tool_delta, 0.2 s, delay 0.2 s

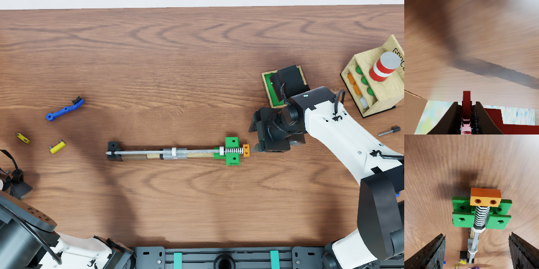R 102 809 268, -46 89 -1, 9 3 -100, 50. L -557 854 78, -48 81 -35, 80 23 -56, 6. Camera 905, -3 94 33, 100 4 0

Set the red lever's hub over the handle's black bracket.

R500500500500500500501 L521504448488562494494
